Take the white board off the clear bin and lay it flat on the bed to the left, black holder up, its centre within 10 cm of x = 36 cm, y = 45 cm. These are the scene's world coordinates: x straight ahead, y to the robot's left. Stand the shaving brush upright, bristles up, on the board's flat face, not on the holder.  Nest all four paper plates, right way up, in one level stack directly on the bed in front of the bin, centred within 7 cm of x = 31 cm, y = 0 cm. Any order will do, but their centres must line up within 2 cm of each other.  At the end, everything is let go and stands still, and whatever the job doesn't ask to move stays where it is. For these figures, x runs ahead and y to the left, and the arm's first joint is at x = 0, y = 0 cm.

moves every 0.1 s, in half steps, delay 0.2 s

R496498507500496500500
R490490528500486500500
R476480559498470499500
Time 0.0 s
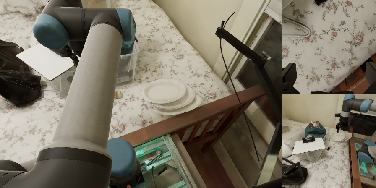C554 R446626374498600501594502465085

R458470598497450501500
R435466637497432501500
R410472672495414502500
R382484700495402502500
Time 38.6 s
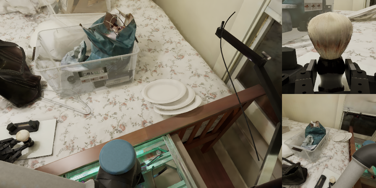C554 R359705334574515566567498425035

hold
hold
hold
R498500499498500499530
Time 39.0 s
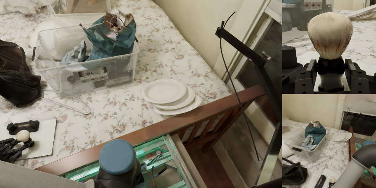C554 R359706334574515566567498425035

R500498500498500499530
R500498500498500499530
R500498500500500500530
R500498500500500500527
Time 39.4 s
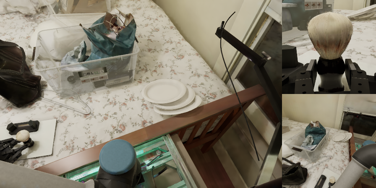C554 R359706334574515566567498425037

R500498500500500500511
hold
hold
hold
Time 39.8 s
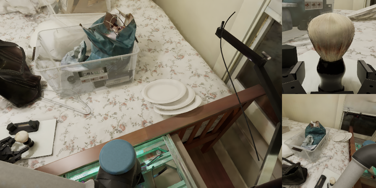C554 R359706334574515566567497425065

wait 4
R496492495
R489484490
R485476485
R482470484
R478468482
R478466482
R478466482
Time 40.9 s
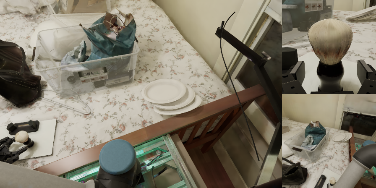C554 R358704333574515565567497425065

R478464482
R480462483
R482462484
R483460484
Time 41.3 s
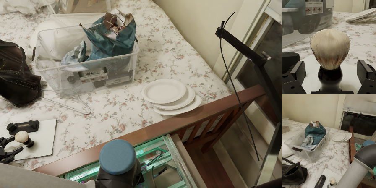C554 R355700331574515565567497425065

R482460486
R484458487
R484458487
R486458488
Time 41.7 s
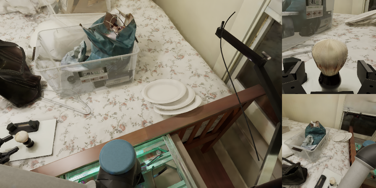C554 R353695329574515565567497425065

R488458489
R489456492501500503486
R490456493501500503486
R492454494501500503476
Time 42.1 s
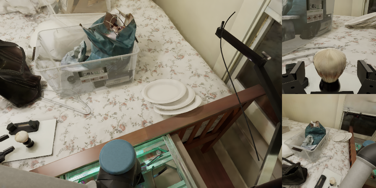C554 R352690328574515565567497425065

R494454495500500500476
R494454495500500500476
R494454495500500500480
R496466495500500500488
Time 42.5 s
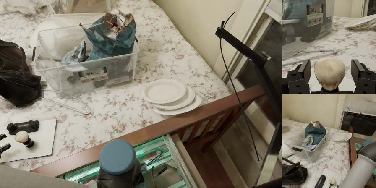C554 R351685327574515565566497425047

R495476497500500500490
R496486498
R496492498
R498496499
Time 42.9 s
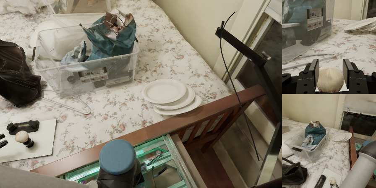C554 R351681327574515565566497425031

R498496499
hold
hold
hold
hold
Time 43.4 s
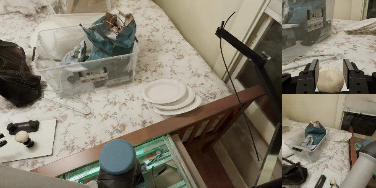C554 R350680327574515565566497425031

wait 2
R504500505501502503500
R517494520500506509500
R539486543502512517500
R566478568504522527500
R596470593506530537500
R628466610507538547500
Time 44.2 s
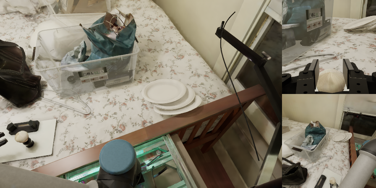C554 R352679329575518564565500424031

R656462620510544555500
R683464621513550561500
R707466613518552566500
R724474599521556568500
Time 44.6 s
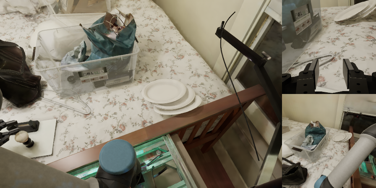C554 R365675341579530553552513416031

R733482581526556568500
R734490562528556567500
R727498540530552563500
R714506522532550560500
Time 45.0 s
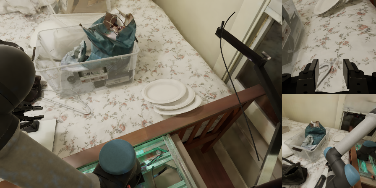C554 R390671354578549539526531409031

R693512506531544552500
R667518495529538544500
R634518489524532535500
R600516487517522524500
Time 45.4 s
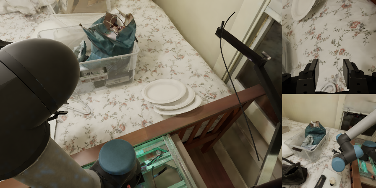C554 R416670358571563530497546411031

R565512489510514515500
R538510493505508507500
R521508495503504504500
R511506497
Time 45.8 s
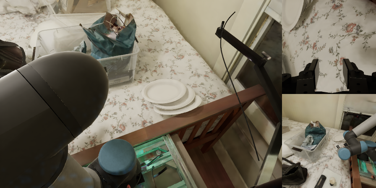C554 R429672357566569529482552417031

R508506497
R505504498
R505504498
hold
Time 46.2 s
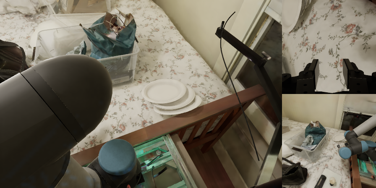C554 R430672357566570529480553417031

hold
hold
hold
hold
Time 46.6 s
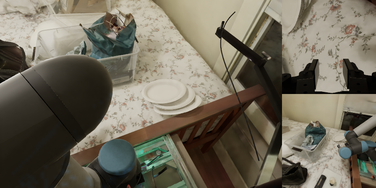C554 R431673356566570528480553417031

R502502510500502500500
R513512536502508501500
R533528576505518503500
R562546618509530505500
R598562658512540504500
R642576681514550503500
R625562645512540502500
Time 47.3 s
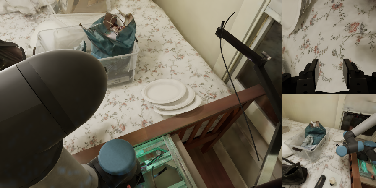C554 R434675364567570525474554420031

R659568644513546500500
R692572634514548498500
R729578627515554497500
R691564593513544498500
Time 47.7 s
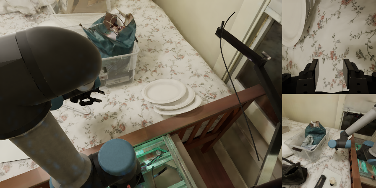C554 R450683383570570517459557429031

R702562572512544495500
R696558549510540494500
R685552534510538494500
R653544519507530495500
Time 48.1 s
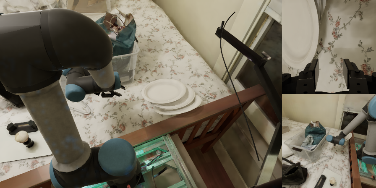C554 R474691397573569507447562442031

R605530510505522496500
R564520502502512496500
R534512500501506498500
R516506499
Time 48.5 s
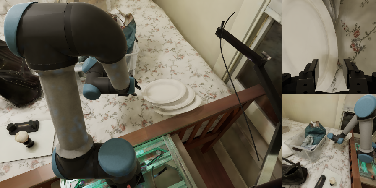C554 R493696400574567499441565452031

R507504499
R503504499
hold
hold
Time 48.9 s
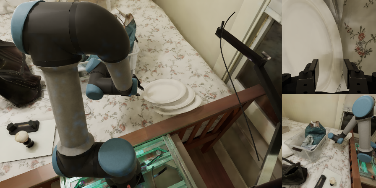C554 R496697400575567498440565453031

hold
hold
hold
hold
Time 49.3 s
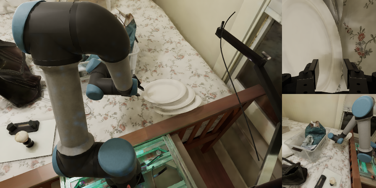C554 R496698400575566498441565453031

R504508500
R507516499
R513524498
R517530498
R520532497
R523532499
R526532498
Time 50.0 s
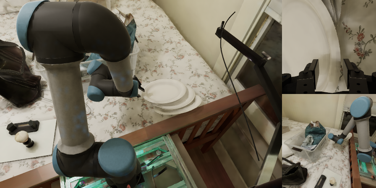C554 R497700400575566498441565453031

R528530499
R528528499
R528526499
R525524500
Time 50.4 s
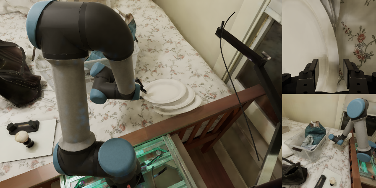C554 R501704399575566498441565453031

R523522499
R516516499
R512510499
R507506499499500502469
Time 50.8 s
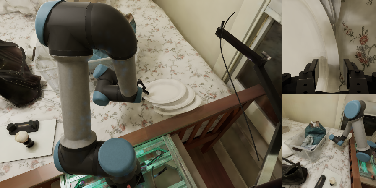C554 R503707399575566498441565453031

R504504500499500502469
R502502501499500502469
hold
R500500500500500500481
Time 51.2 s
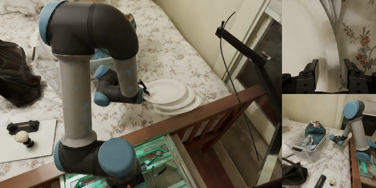C554 R504708399575567498441565453025

R500500500500500500484
R500500500500500500484
R500502500500500500485
hold
R498502499500500500487
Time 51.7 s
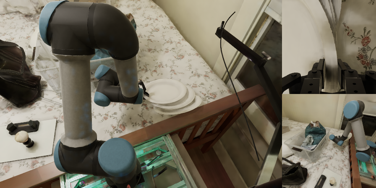C554 R505708399575566498441565453014

R498502499500500500492
R498502499500500500493
R498500499500500500493
R500500500
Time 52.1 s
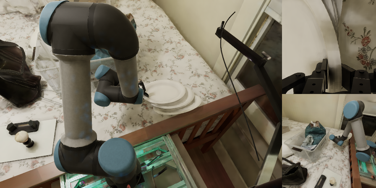C554 R505708399575566498441565453008

R500500500
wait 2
R497490501
R496480503
R493470501
R491462500
R489458494
R489456492
R488456489
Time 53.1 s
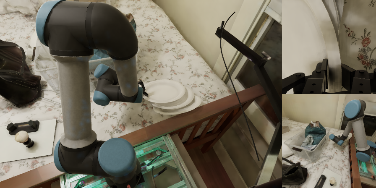C554 R504705399575567498441565453008

R487456486
R485456485
R483456484
R488464489
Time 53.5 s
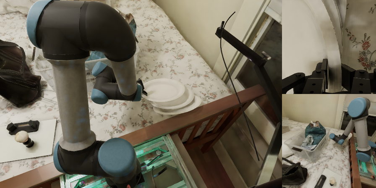C554 R502701397575567497440565452008

R492474494
R495482497
R498488499
R500490500
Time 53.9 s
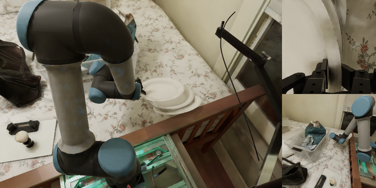C554 R501697396574567497440565452008

R502492501
R501492503
R501494503
hold
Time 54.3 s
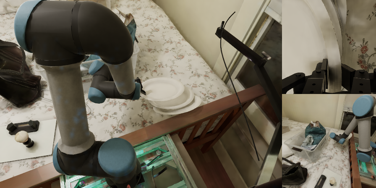C554 R500697396575567498440565453008

hold
hold
hold
hold
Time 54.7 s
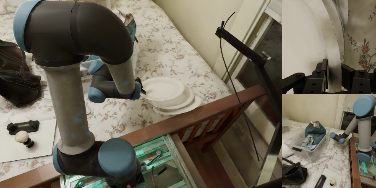C554 R500696396575566498441565453008

R493502501
R469506499504498502493
R432512496509498505493
R388520489515494506493
R345526477520492508493
R309532459524492510493
R285536437526490511493
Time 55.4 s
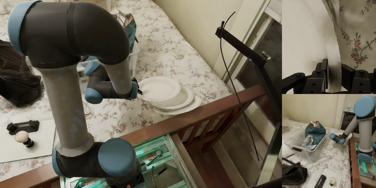C554 R494697396574567501440566454008

R271538411527490514493
R270538386527490514493
R327530403521492511493
R338528388521494511493
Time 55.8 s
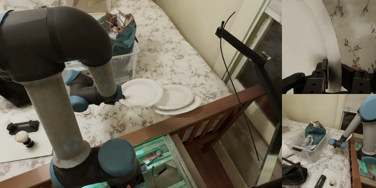C554 R469701390571570511439568459008

R353526375519494510493
R359526360521494511493
R370524353519494510493
R391522359518494509493
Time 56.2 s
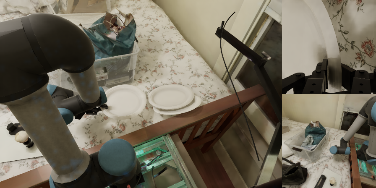C554 R447704377567572520437569464008

R416518377516496508493
R444512405511498506493
R466508435507498504493
R482504461
